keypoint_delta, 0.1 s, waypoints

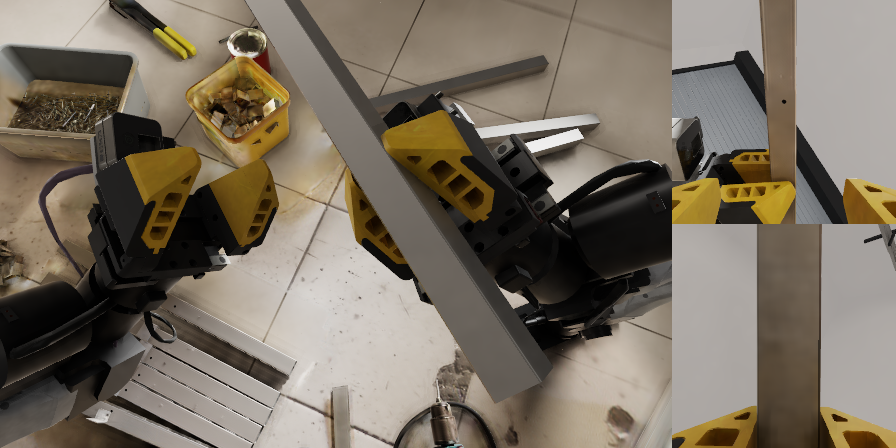R 30 200 118, -75 -65 7, -64 69 -34, 22. L -67 262 149, 65 -67 36, -58 -74 -32, 56. Camera 683, 3 92 39, 100 -3 0

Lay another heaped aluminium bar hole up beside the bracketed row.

R500501500484516487513485502 L500499499497498499502505502
